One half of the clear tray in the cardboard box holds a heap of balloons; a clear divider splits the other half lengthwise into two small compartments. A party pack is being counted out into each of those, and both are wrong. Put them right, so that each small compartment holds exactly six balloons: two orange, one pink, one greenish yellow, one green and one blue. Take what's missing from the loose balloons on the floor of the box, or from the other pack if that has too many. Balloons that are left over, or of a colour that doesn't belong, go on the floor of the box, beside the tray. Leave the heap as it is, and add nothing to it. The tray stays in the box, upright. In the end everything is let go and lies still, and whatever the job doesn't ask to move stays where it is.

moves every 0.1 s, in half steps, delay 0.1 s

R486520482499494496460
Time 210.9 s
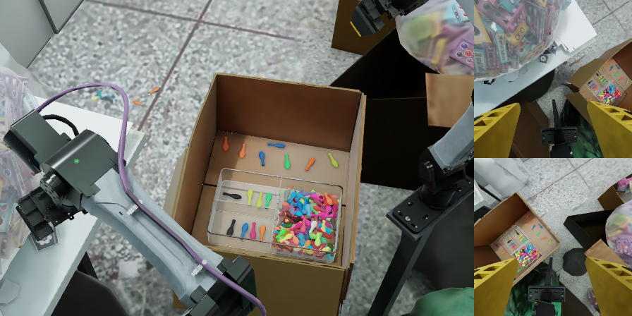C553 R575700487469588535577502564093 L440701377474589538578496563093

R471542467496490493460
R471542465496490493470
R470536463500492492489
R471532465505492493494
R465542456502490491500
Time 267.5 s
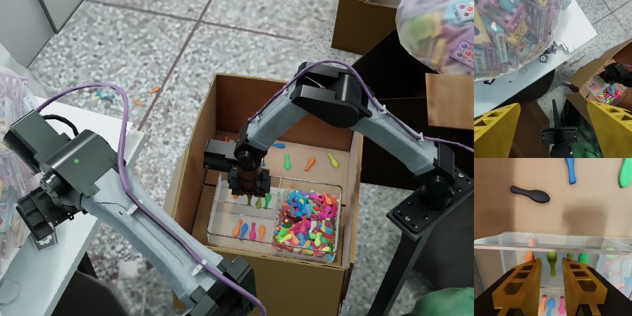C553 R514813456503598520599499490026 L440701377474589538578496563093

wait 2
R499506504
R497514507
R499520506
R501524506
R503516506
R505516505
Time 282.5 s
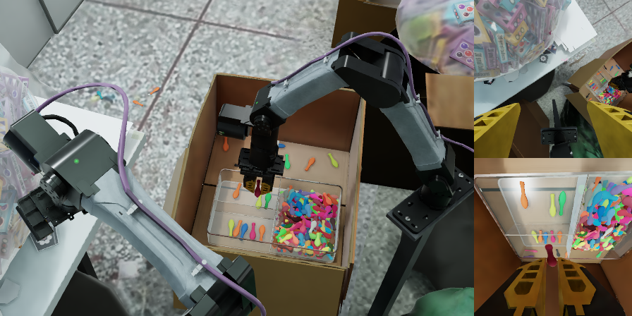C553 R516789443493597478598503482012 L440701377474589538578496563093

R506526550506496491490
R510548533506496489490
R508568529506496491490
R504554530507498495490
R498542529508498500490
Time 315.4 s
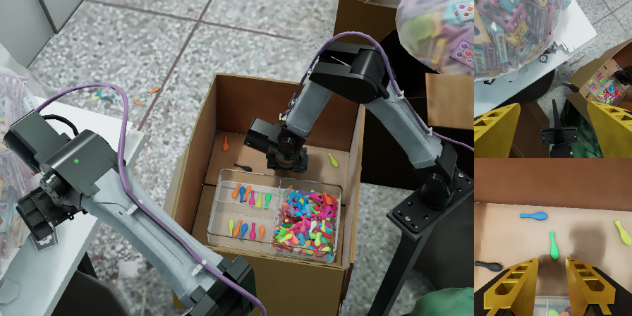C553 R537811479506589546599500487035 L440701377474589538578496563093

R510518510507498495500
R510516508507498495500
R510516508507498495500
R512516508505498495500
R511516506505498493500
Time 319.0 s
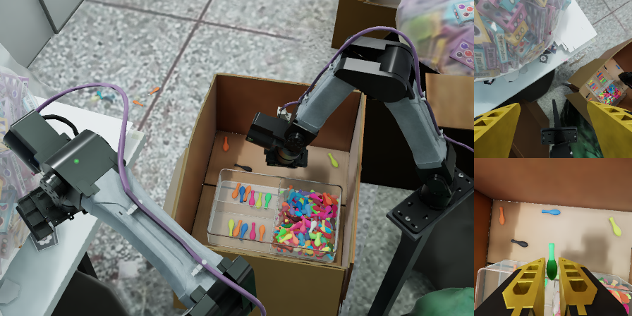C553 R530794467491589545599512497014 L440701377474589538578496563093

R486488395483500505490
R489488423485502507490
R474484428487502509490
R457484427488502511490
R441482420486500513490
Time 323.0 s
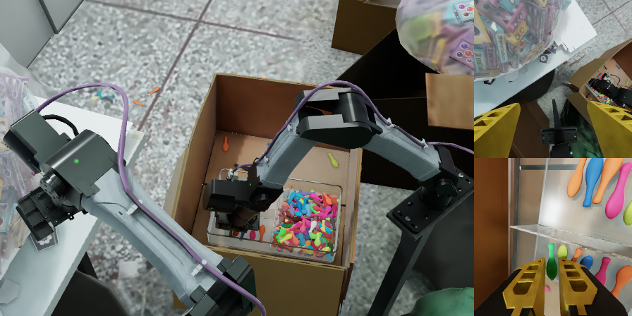C553 R499811432469592524595531503014 L440701377474589538578496563093

R498494500
R498494500
R496494501
R496494499
R496494499
R496494501
R496494501
R496494501
R496494501
R496494501
R496494501
R496496501500500502514
R496496501500500502510
R502470498500500498508
R509444494498502492500
R520408490497504484500
R534388487497504476500
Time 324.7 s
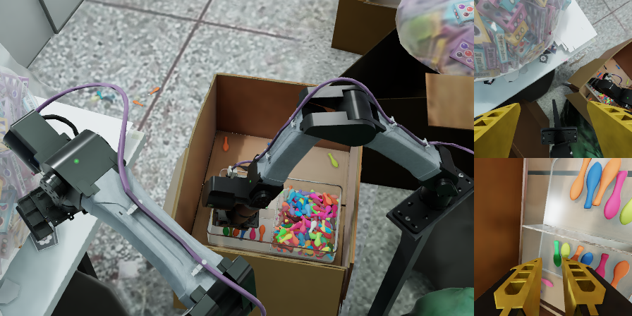C553 R498806432468592524595532503024 L440701377474589538578496563093

R544380483496506470540
R551382480495506466540
R563386479494506460540
R573390478494506458529
R577392475494506456519
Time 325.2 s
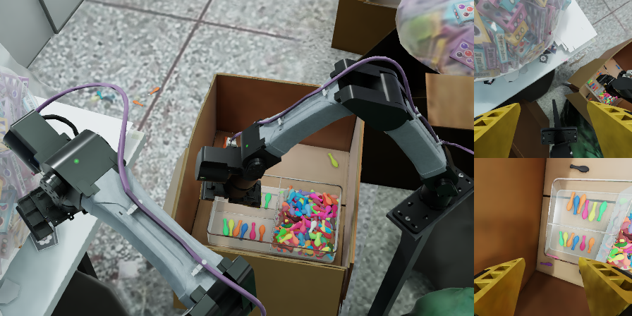C553 R500778432479595523597522499087 L440701377474589538578496563093

R578390472494506456505
R574398471494506458500
R574408473494504460500
R567444477495504466500
R557474481497502472500
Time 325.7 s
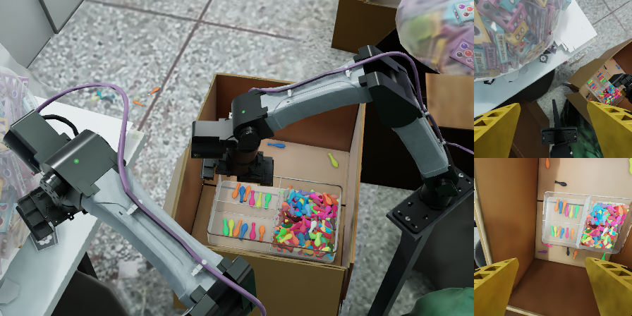C553 R505759430491597522599510495092 L440701377474589538578496563093

R548492483497502476500
R535496483497500482500
R525496483497500486500
R519496484498500490500
R515498485498500492500
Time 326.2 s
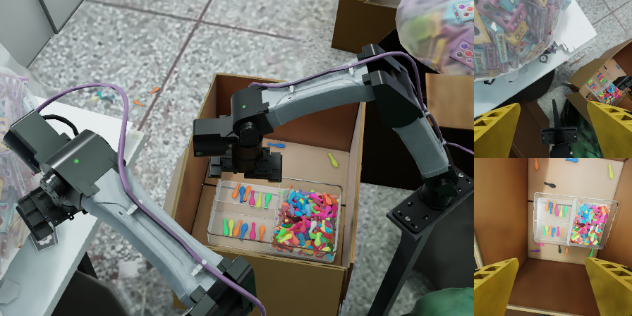C553 R510757429499598521600502494092 L440701377474589538578496563093

R513502491498500492500
R507502496
R502504502
R502506502
R502510502
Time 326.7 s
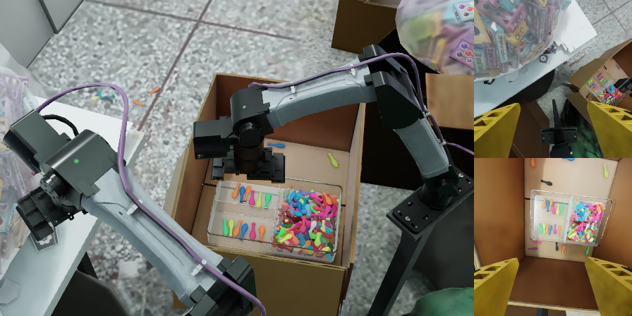C553 R511756428502598520600500494092 L440701377474589538578496563093

R500510502
R500510502
R500510502
R500508502
R500508502
R500508502
R500506500
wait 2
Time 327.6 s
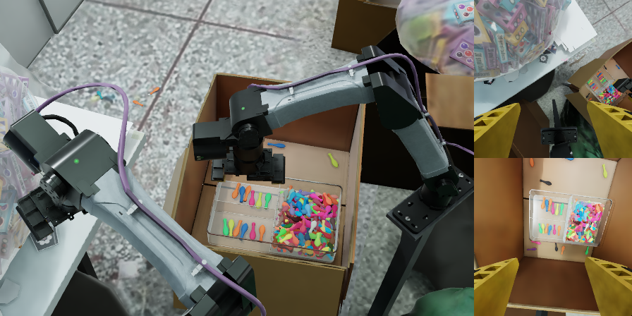C553 R512757428503598520600498494092 L440701377474589538578496563093

hold
hold
hold
hold
hold
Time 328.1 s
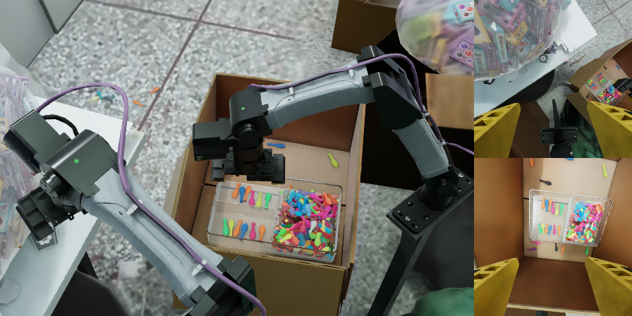C553 R512757428503598520600498494092 L440701377474589538578496563093

hold
hold
hold
hold
hold
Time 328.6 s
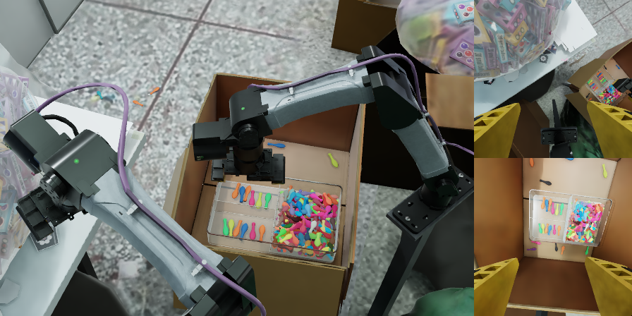C553 R512757428503598520600498494092 L440701377474589538578496563093

hold
hold
hold
hold
hold
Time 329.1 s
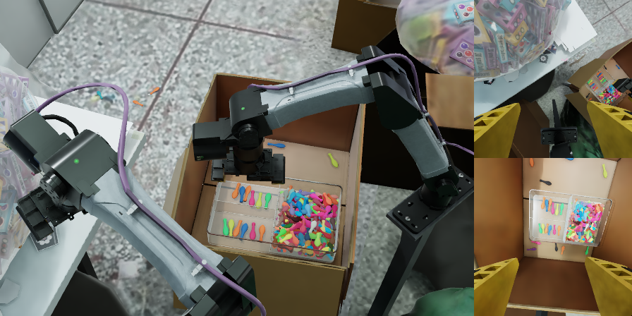C553 R512757428503598520600498494092 L440701377474589538578496563093

done
